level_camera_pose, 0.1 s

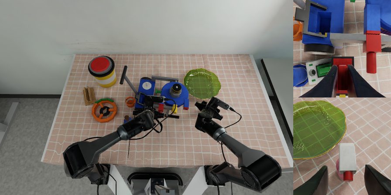R 331 796 364, 46 64 62, 80 0 -59, 45. L -1 755 317, 7 86 50, 99 -1 -12, 11. Camera 947, -2 88 47, 100 2 0
R583699341546564562580500441045 L500689329507586550599499488011

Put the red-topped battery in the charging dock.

L499695323507586551599498489000
